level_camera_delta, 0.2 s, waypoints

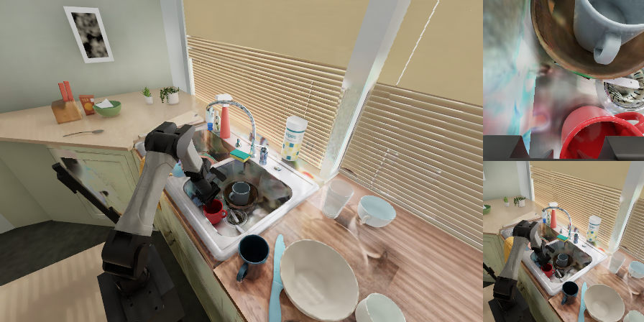R -136 739 632, 28 93 23, 70 -4 -71, 28. Camera 611, 3 59 80, 100 -5 0

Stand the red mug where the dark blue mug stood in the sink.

R505498510504500499501
